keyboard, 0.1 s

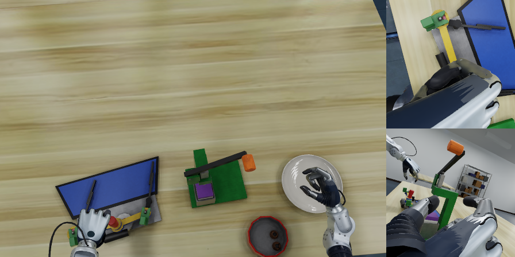R 271 809 231, -95 -27 12, 21 -32 92, 29, tips 13 74 136, 13 115 135, -1 78 86, -15 79 84, -29 84 78. L -263 864 127, -16 98 9, 10 -7 99, 41, tips -7 73 135, -10 127 133, 4 82 83, 18 84 81, 32 88 73. Camera 1030, -2 90 43, 100 2 0

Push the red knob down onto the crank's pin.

esc
